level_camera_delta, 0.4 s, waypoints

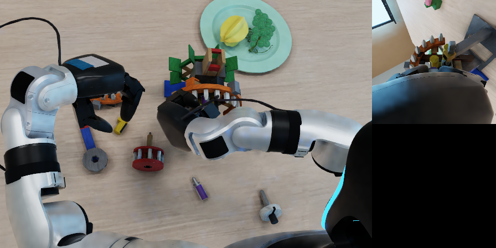R 151 598 314, 65 42 64, -55 84 0, 15, tips -33 74 131, -33 95 124, -59 42 53. L -11 545 251, 40 78 -48, 77 0 64, 20, tips 24 70 118, 25 98 120, 54 44 49. Camera 728, 17 89 42, 98 -19 0

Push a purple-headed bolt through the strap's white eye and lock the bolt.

R486490486500500500516t500498500i500501500 L500500500500500500505t500501500i500499500
